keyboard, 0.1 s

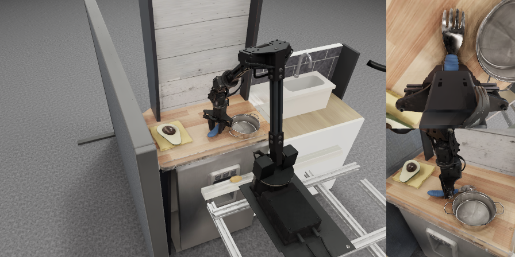R 75 660 747, -1 100 1, 88 1 -48, 21. Camera 675, 0 66 75, 100 0 0

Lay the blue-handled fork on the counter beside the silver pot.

> x21
